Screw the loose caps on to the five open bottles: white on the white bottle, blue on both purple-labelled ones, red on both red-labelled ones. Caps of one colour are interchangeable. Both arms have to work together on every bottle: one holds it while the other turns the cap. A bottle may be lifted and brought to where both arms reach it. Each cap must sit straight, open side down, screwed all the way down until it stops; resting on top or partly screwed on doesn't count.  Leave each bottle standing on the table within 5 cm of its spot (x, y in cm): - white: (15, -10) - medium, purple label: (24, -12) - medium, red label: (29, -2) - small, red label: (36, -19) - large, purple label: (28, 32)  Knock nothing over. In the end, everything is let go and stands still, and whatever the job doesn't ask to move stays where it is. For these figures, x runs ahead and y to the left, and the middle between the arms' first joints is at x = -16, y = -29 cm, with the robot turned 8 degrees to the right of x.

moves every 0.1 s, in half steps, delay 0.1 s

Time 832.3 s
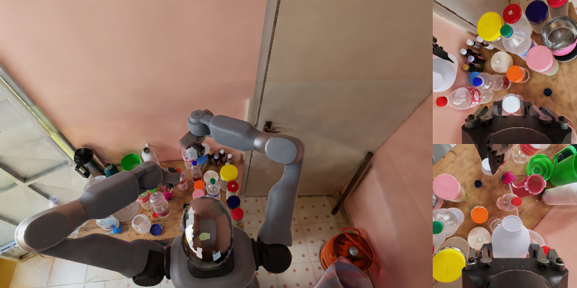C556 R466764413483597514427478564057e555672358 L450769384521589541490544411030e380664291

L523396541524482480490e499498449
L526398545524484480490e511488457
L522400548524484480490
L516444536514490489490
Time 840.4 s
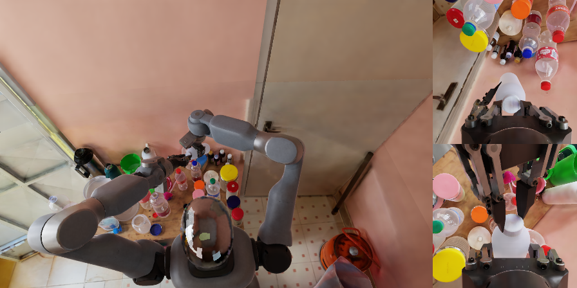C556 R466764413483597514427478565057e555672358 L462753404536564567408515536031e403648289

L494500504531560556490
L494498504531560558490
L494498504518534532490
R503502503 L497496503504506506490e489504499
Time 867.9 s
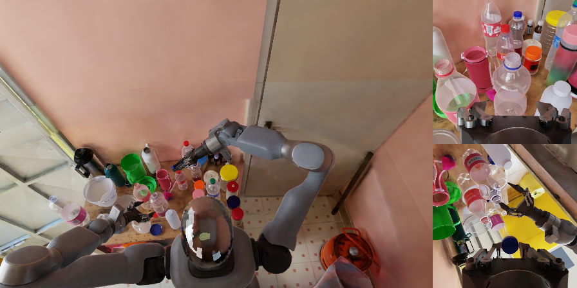C556 R447744382417551475500455411029e576672351 L410801360541570558581501441084e372674266

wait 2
L511522514498500499500
L522542528
L520532523
L517526521
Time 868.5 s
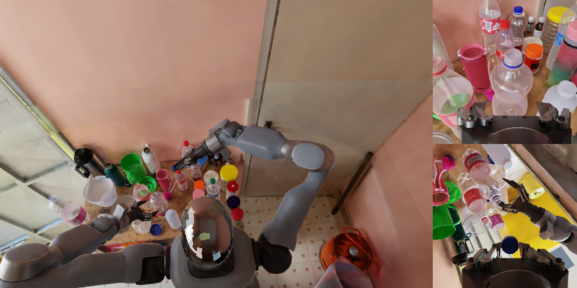C556 R447744382417551475500455411029e576672351 L412807363542571557581500441084e367680269

L515528525
L517526521
L509516515
L508514512
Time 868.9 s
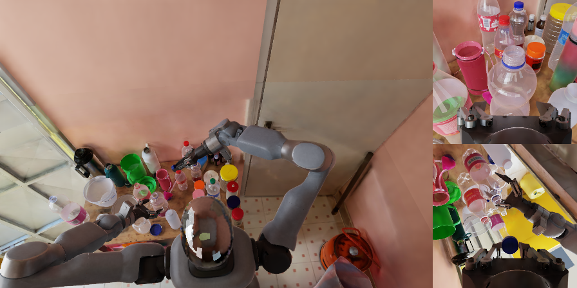C556 R447744382417551475500455411029e576672351 L415812367542571557581500441084e361688272

L508512512
L507512510
L505510509
L505510509
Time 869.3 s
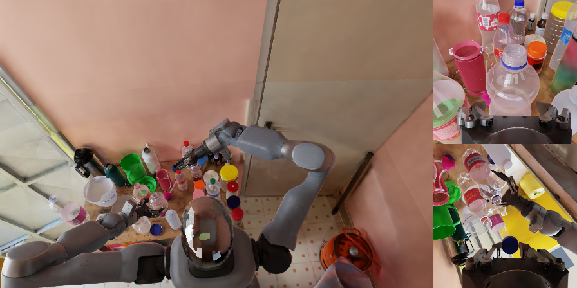C556 R447744382417551475500455411029e576672351 L417815370542571557581500441084e359693273

L507510510
L507510510
L504506506
hold
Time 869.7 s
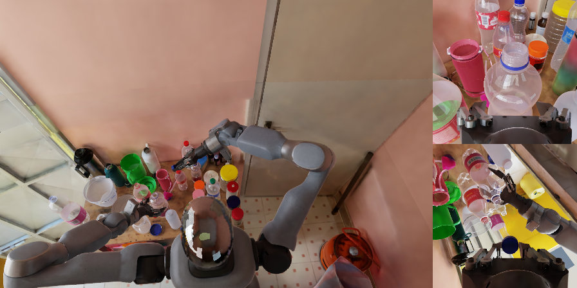C556 R447744382417551475500455411029e576672351 L418817371542571557581500441084e357696274

hold
hold
hold
L500500500500502500460
L500500500500502500460
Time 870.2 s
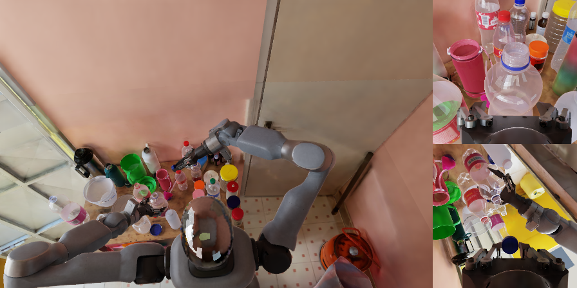C556 R447744382417551475500455411029e576672351 L418817371542570557581500441079e357697274

L501500498498500499468
L501500498498500499477
L501500498500500500477
L501500498500500500477
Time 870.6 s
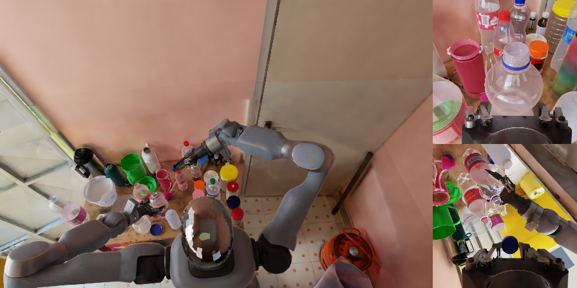C556 R447744382417551475500455411029e576672350 L418817372542571557581500441066e358696273

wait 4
R505500502511500496490 L500470500501500503490
R512502503519500493490 L500440500
R512498503523500493490 L503424503502502505490
R508500502513500495490 L503450503
R509498500513500495490 L505448504503502503490
